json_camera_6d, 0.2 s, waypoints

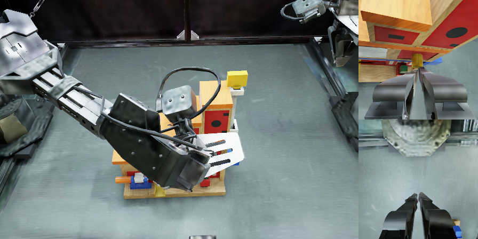R 335 -124 656, 3 72 70, -2 70 -72, 0. L 55 73 581, 30 5 95, 92 -26 -28, 0. Camera 586, -3 -72 -70
{"right": {"position": [0.335, -0.124, 0.656], "rotation": [0.999, -0.007, -0.039, -0.023, 0.696, -0.718], "gripper": 0.000}, "left": {"position": [0.055, 0.073, 0.581], "rotation": [-0.237, -0.963, 0.127, 0.924, -0.264, -0.278], "gripper": 0.000}}

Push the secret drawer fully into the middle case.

{"right": {"position": [0.335, -0.124, 0.656], "rotation": [0.999, -0.008, -0.038, -0.022, 0.696, -0.718], "gripper": 0.000}, "left": {"position": [0.055, 0.070, 0.585], "rotation": [-0.254, -0.958, 0.131, 0.920, -0.281, -0.274], "gripper": 0.000}}
